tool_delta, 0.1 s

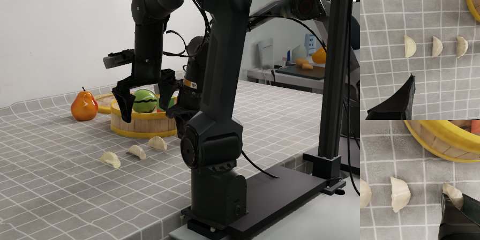R 13 376 1151, -17 97 17, 72 1 70, 16. L -75 277 1011, -8 98 17, 72 -6 69, 99. Camera 401, 0 28 96, 100 0 0

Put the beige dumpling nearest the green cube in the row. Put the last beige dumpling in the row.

R498502508499499500484 L500500500500500500501
